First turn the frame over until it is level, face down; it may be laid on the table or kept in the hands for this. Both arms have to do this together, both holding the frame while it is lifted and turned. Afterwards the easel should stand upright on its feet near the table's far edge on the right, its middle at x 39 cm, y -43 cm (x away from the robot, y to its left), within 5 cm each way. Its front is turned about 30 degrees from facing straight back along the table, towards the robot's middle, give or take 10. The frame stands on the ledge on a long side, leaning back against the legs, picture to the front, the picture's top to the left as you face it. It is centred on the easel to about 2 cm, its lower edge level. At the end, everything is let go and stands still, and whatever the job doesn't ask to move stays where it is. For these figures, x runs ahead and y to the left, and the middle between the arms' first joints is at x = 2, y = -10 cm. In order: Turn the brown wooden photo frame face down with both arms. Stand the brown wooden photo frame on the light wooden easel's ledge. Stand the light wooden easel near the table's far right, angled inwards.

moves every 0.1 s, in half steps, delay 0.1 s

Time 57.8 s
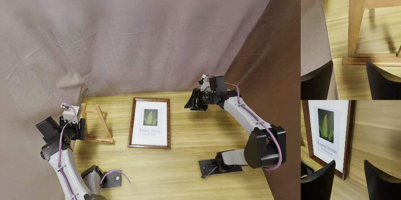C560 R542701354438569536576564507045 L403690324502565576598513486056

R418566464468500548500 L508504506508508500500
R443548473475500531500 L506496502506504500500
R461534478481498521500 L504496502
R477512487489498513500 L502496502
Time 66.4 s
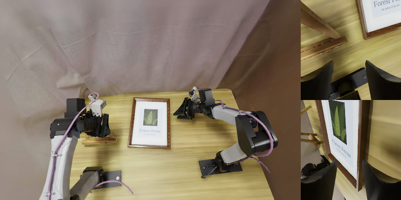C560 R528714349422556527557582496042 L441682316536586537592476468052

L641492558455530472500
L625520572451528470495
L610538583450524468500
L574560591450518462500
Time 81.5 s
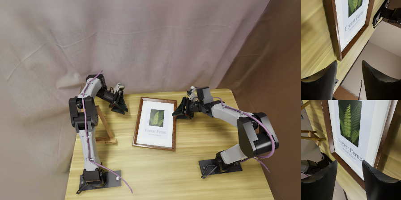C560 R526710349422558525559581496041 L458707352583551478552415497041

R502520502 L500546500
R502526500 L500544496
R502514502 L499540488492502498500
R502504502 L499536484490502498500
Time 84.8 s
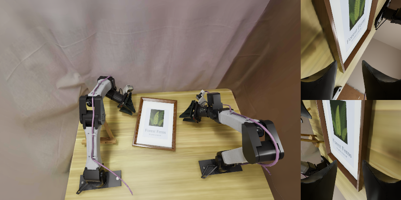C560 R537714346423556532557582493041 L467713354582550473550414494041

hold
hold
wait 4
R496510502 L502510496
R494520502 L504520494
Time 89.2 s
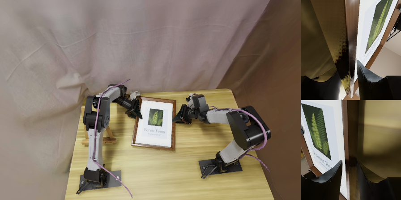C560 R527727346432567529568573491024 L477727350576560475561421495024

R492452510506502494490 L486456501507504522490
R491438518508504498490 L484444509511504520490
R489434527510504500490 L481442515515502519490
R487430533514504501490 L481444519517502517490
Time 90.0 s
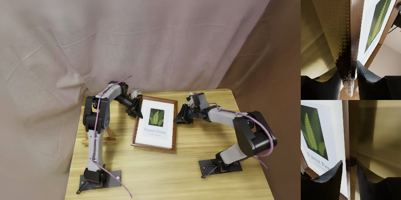C560 R528722344434571525571569488024 L478720348574561471563422496023

R487458529514504503490 L481478515513500515490
R487458529514504503490 L481478515513500515490
R487462525512502503490 L481482513513500515490
R489470519508502504490 L484494507509502514490
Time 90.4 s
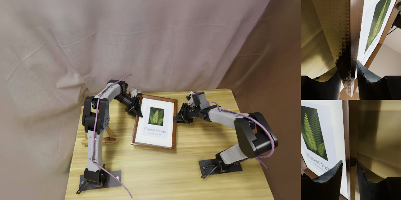C560 R528720346435570529571569491023 L478716350573564475565424493023

R491480512 L486506501504502510490
R492486506 L488516499500504508490
R492486504 L490518496500504508490
R494488504 L490516496500504506490
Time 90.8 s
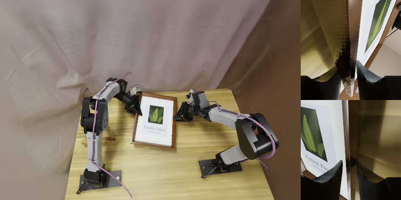C560 R527719346435570530572569492023 L477714350572565476566425492023

R494488504 L492518496500502506490
R494488504 L492518496500502506490
R494488504 L492516496498502506490
R494488504 L492516494498502506490
R494488504 L492516496500502506490
R496488504 L492516496
R496490504 L492514494498502506490
R496490504 L494514494498502506490
R494490504 L494514494
R494490502 L494514494
R494490502 L494514494
R496490502 L492512496
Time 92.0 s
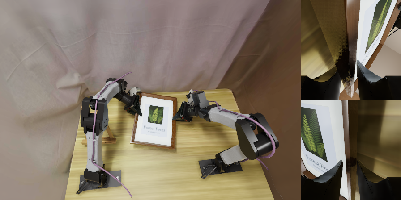C560 R527719346436571530572569491023 L477715350571566476566425492023

R496492502 L494512496
R496492502 L494512496
R496494500 L494512496
R498494500 L494512496
R498494500 L496512496
R498496500 L496512496
L496512496
L496510496
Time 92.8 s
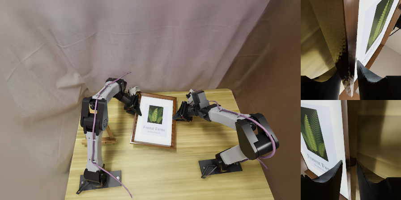C560 R527718347435570530571570491024 L476715350571566476566426491024

L498510496
L498510496
L498510496
L498510496
L498510496
L498510494
L500510494
L500508494
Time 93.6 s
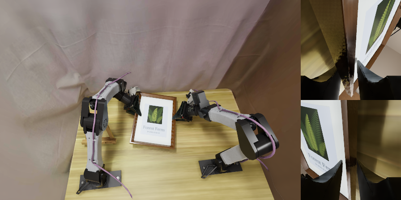C560 R527718346434569529571570492024 L476715350571567476567426491024

L500508496
L500508496
R500498500503498516514 L500508496
R498494500505498532500 L500508496
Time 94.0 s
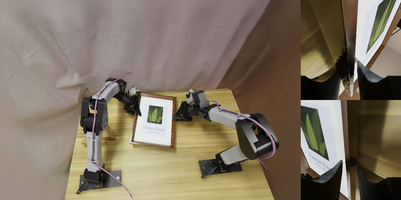C560 R526717347433568530569572492024 L475716351570567476567426491025

R497504488501496526500 L506504494496502500475
R506556450482494505490 L526490491493502488478
R519610443469500481490 L536468504501498476477
R524626453471504473493 L530468509501496476477
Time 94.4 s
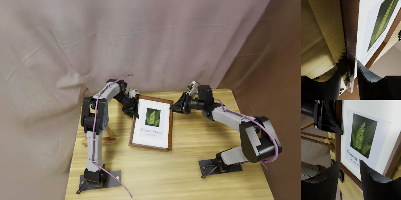C560 R521700353416542535547588506030 L472721349562574474575434490023

R530634457472508467500 L526468509499494476490
R532636458474508465500 L526468509499494478490
R534638460476508463473 L526470509501494478490
R536640462476508461473 L526470509499494478490
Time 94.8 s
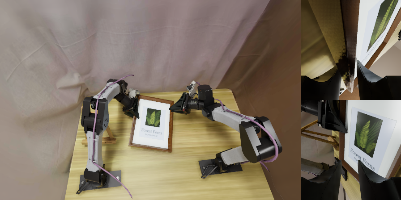C560 R520700353415541534545589504011 L472721349562574473575434490023

R536640462476508459489 L524470507499494478490
R534630466480508459500 L524470507499494480490
R533622468484508461500 L524472507499494480490
R531618471486508463500 L520474505499496482490
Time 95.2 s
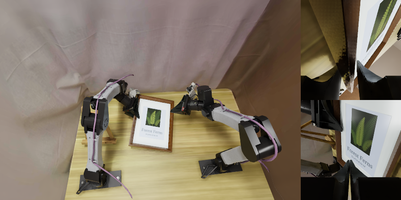C560 R521702351416545532547588501000 L473720349563573474574433490023

R531614473486508465500 L518476503497496484490
R533614472486508465500 L514480501497496488490
R531600477489508468500 L510486500498498492490
R528572489495506474500 L504492498
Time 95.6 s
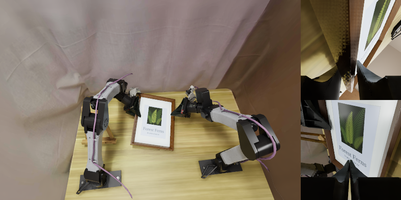C560 R522710348420552530553585496000 L475718350568569475569429490023

R520542501501506482500 L502496498
R512522505503506488500
R508514504502506494500
R504506504 L496502500
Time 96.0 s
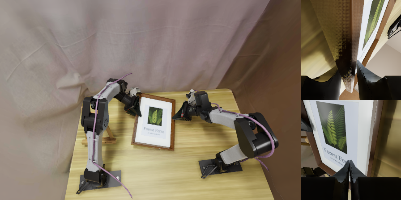C560 R525717347425559530561579494000 L476717350570567475567427491023

L496502500
R498496504 L496502500
R498496502 L496502500
R498496502 L496502500
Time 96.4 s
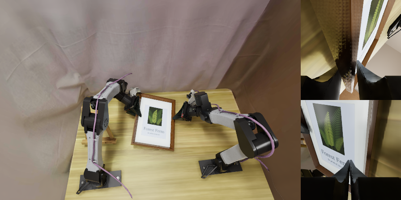C560 R525717347426560531561579494000 L476717350570567475567427491023

L496502500
L496504500
R498502500 L496508500
R500508500 L496512500
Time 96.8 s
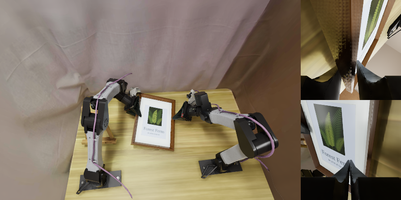C560 R525717348426559532561579494000 L476717350570567475568427492023

R500522498 L496524500
R502534494 L496536500
R502540494 L496546496
R502540494 L496558492
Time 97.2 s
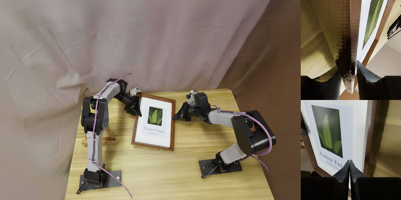C560 R525720348426559533561579495000 L476717351570567476567426491023

R502532494 L493560488494502504490
R502524494 L489560486494502506490
R500512496496498500530 L487556485492502508514
R500502496498498500530 L487550483492502510508
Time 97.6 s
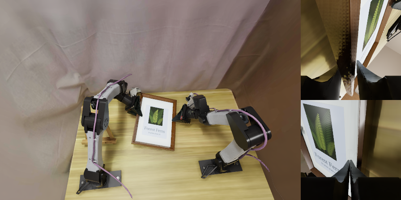C560 R524724348425558532560580495004 L478719352572566477565425490023

R508502496498500498534 L481544485492504510518
R522516495498504490515 L479536483492502508509
R532518495497504488509 L473534487492502506507
R540522494497504488500 L467532489492502504500
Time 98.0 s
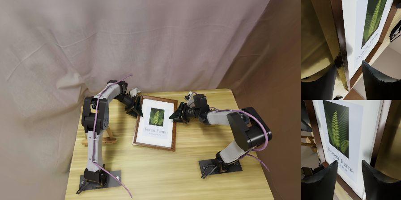C560 R523721347422554530556583496040 L477720352570567477567427489041

R550518496499504488500 L458528492494502504500
R554516494501502488500 L454526498
R556508493501502488500 L452518500
R554502492503500488500 L454510502
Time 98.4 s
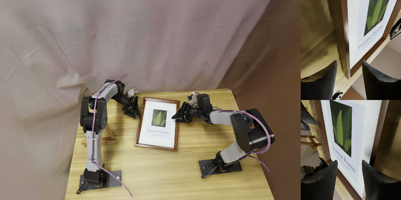C560 R527720347422556529556582493040 L472719351570567476567426491042

R540482494504500490500 L464496502498504500500
R526462499508500494500 L476484503498504498500
R516444507510500498500 L484476505500504492500
R513428517514500499500 L488472507499504488500
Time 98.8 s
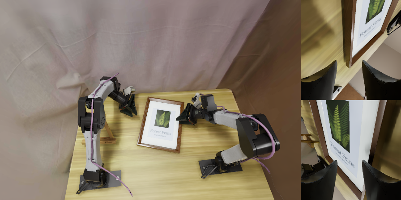C560 R533719342425561527560579489041 L469712351572565475566425492042

R511420526514500503500 L488474509499502484500
R509418530516500505500 L488480511499502482500
R509434526514500505500 L488498511497502480500
R507446520514498507500 L490514510497502478500
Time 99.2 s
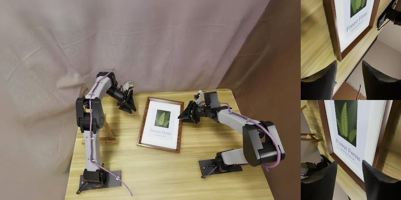C560 R535712344426561528560579488041 L469703352576559475559420492042

R505466516512498507500 L490536510497502482500
R505480514512498507500 L490548508497502484500
R503494514510498506500 L490556506498502490500
R504510508506498506500 L490562502496502496500
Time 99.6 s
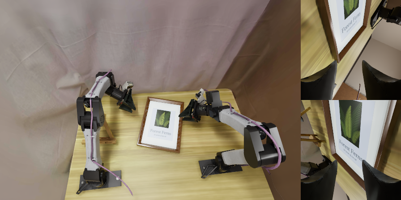C560 R535710346425558531559581491041 L469704353582551474551415492042

R504524498 L490562500
R506530492 L490564498
R504516494 L490556494494502500500
R504504496 L488550491492502500500
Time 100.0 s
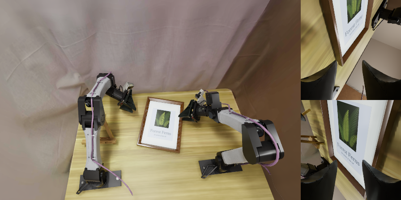C560 R535713346424557532558581492041 L469707355583550475550414491042

L487546489492502502500
R504498498 L487544489492502502500
R504498498 L487544489490502502500
R502498498 L487542489490500502500
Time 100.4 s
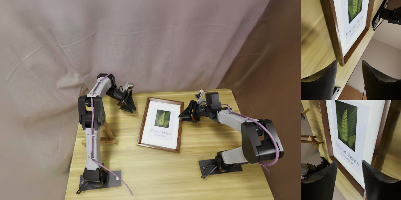C560 R535714346424557532558581491041 L469708355583550475549414490042

R502498498 L490536490492500502500
L492522494
L496508496
L498504498
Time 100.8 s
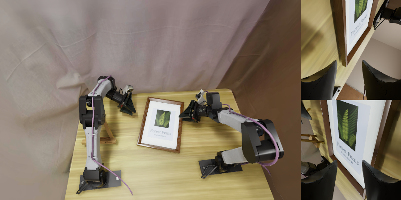C560 R536713346423556532557582492041 L468713354583549473549413494042

L498504498
hold
hold
hold
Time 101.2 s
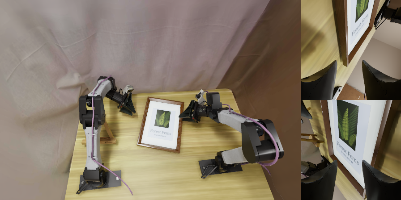C560 R536713346423556531557582493041 L467713353582550472550414494042

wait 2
R508486498 L508484502500502500500
R514472495500504500500 L516470501
R539470488504508500500 L544472506502508500500
R557466485510512500500 L573478511504514500500
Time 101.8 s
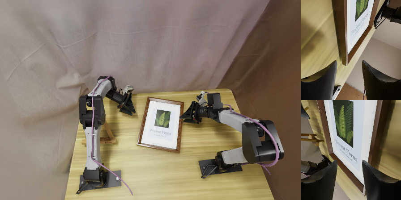C560 R538713344424558531557581488041 L468712354582550472550414494042

R547492486510508500500 L568498507502512500500
R524516489508502500500 L550520500498508500500
R506516492506496502500 L526516503
R500506496 L512504503
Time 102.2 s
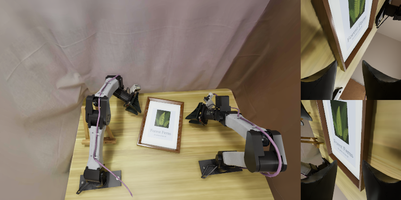C560 R545713342426557537556582487041 L476714354580551467550414488042

L510494504
R498496502 L510492502
L510492502
L510492502
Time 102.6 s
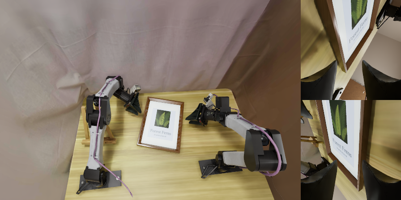C560 R545714342426556536556582488041 L476714354580551467550414489042

L510492502
L508494504
L506494504
L506494504
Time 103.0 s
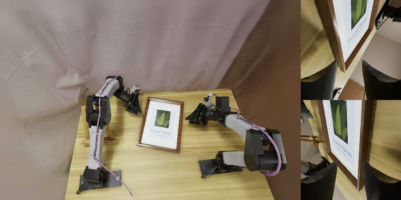C560 R545713342425556536556582489041 L476714354580551467551414490042

L504496502
L504498502
hold
hold
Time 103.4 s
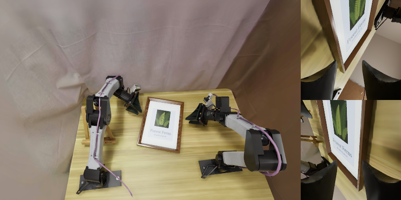C560 R545713342425556536556582489041 L476713355580550468550414490042

hold
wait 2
R498510502 L502510496
R494520502 L504520494
R492538496 L505534484496498500500
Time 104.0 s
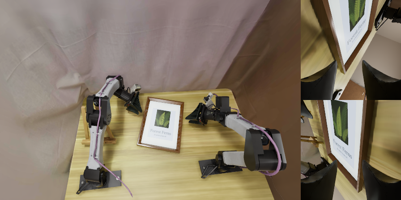C560 R545714344425554538556583492041 L477714356580551469549414487042

R487554489492500498500 L505544474492498500500
R487558487488500499500 L505540470490496500500
R485556485488500499500 L507532474494496500500
R487548487490502498500 L507524478494498500500
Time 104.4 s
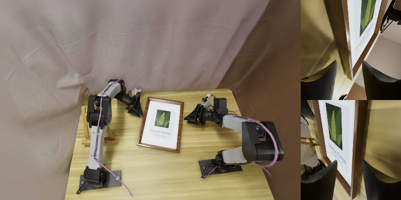C560 R544720344425554538556583493041 L478723354581550469549414488042

R489544486490502498500 L505514482
R489534486490502496500 L503510486
R491528486490502496500 L501512486
R489520488492502496500 L503512484498502506500
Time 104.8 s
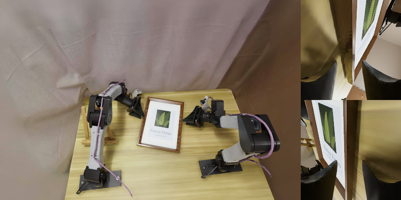C560 R543725344424554537555583493041 L480724353583548470548412491042

R488516491492504496500 L505512482498504506500
R482514491492504496500 L509512480498504508500
R480516491492504496500 L511514479500504510500
R478516493492504496500 L513514479498504510500
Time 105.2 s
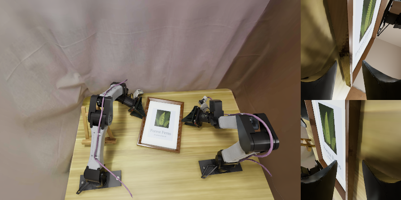C560 R540725345424553537555583494041 L482724353584546471546412492042

R478516491490504496500 L513514477499506512500
R480516491490504496500 L509514478499506512500
R482516493490506496500 L507514480501504512500
R488516493490504496500 L503514480501504512500
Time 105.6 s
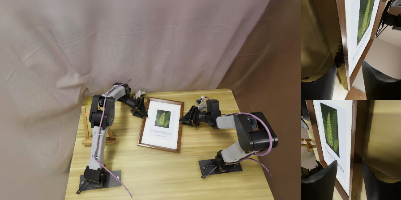C560 R537725345424553537555583493041 L485724352584546470546411493041

R490516490492504496500 L503514480500506510500
R492516490492502496500 L501514480502506510500
R491516488492502494500 L501514480502506510500
R491516488494502502500 L501516478503506518500
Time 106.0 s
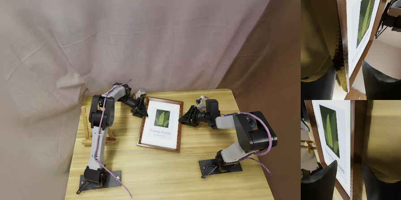C560 R537725346424553538555583492041 L486724352584546471546412494041

R489514488494500508500 L499518480505508526500
R489516486492500510500 L497520480503506532492
R489516482490500506500 L493522484504504534492
R493518482490502502500 L489524486504504534490
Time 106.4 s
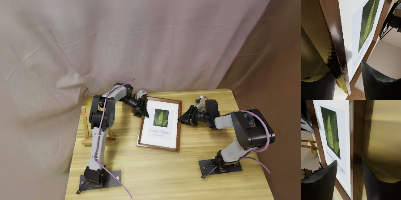C560 R535725347422549539551586494041 L487725352580553471552415490036

R495520482490500500500 L489520486501504532495
R497522482488500493489 L487520487501504528493
R499526482487500483489 L487516489501502524500
R499522486489500470489 L489514488501502522472
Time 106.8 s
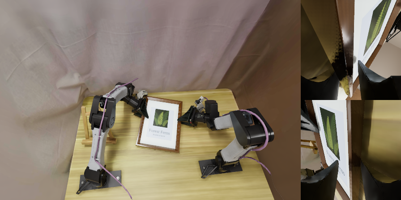C560 R535726346422549538550586491034 L486726351575560472560421489026

R498514496496498464500 L489512488501502522474
R498512498498498464472 L489510488501502520475
R498510498501498470474 L489508488501502520475
R500502498501498476476 L489502488501502520490
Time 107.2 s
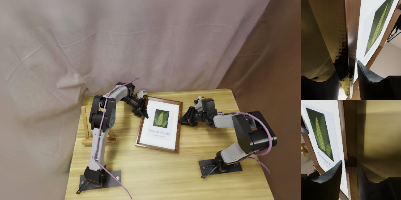C560 R535727345430562535562578487025 L486727351574561472561421489025

R502494498499500482476 L489496488501502520490
R502480500499500488477 L490484490501502520490
R498468502502500492490 L488472493503502520490
R496452508504500496490 L484458501507502518490
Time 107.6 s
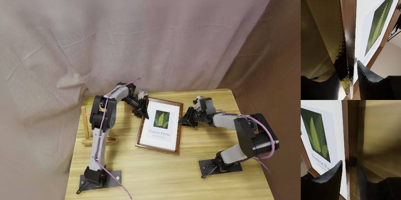C560 R536727342436570531569571485024 L487726349573561469562422490025

R493438516508502500490 L482444507509500516490
R491432524512502501490 L481444513513498513490
R491430530514502503490 L479446517513498513490
R491442528514502503490 L479460515511498514490
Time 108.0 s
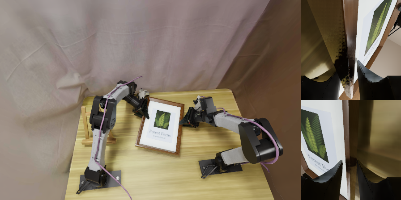C560 R536724340437572530571569483024 L487721348571562468563423490024

R491454528514502503490 L481472515511498514490
R491460526512502503490 L481480513511498512490
R491460524512500505490 L478482511509498512490
R489460525512500505490 L478482511509498512490
R489460525512500505490 L478482511509498512490
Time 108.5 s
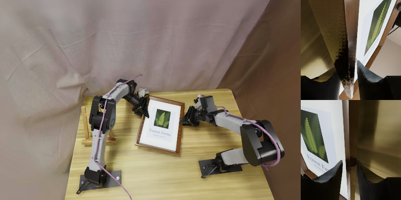C560 R536722341437572530571569484023 L487719349571563468563423489024

R491464522510500504490 L480484509509498512490
R491470518508500504490 L484494505506500510490
R495480512506502504490 L486506501502500510490
R496488508 L490516498500500508490
